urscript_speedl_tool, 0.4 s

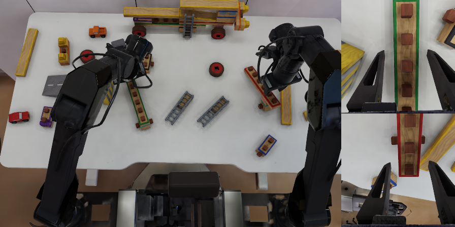R 324 847 360, 2 99 -11, 94 1 33, 47. L -139 911 446, -13 93 35, 94 0 33, 53. Camera 954, 0 95 32, 100 0 0

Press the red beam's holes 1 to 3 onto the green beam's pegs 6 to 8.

speedl(in_tool([0.000, 0.000, 0.000, 0.00, 0.00, 0.00]), a=5) # right
rq_move(131) # right
speedl(in_tool([-0.010, -0.002, 0.026, 0.00, 0.00, 0.00]), a=5) # left
rq_move(114) # left
